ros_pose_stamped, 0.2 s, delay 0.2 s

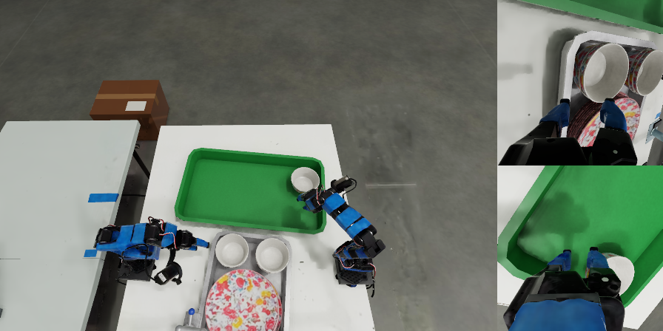R 176 -186 111, 25 20 -95, 77 56 32, 26. L 10 138 133, 3 -55 -83, 6 -83 55, 39. Camera -199 -33 934, 53 4 -85, 5 -100 -1
right_pose: {position: {x: 0.1756, y: -0.1859, z: 0.1106}, orientation: {x: 0.447, y: 0.880, z: 0.147, w: 0.066}}
right_gripper: {position: 0.0259}
left_pose: {position: {x: 0.0100, y: 0.1375, z: 0.1330}, orientation: {x: 0.957, y: 0.036, z: 0.007, w: 0.289}}
left_gripper: {position: 0.0389}

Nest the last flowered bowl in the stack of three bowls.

right_pose: {position: {x: 0.2175, y: -0.2069, z: 0.0972}, orientation: {x: 0.514, y: 0.844, z: 0.137, w: 0.074}}
left_pose: {position: {x: 0.0100, y: 0.1374, z: 0.1330}, orientation: {x: 0.957, y: 0.036, z: 0.007, w: 0.289}}
left_gripper: {position: 0.0405}
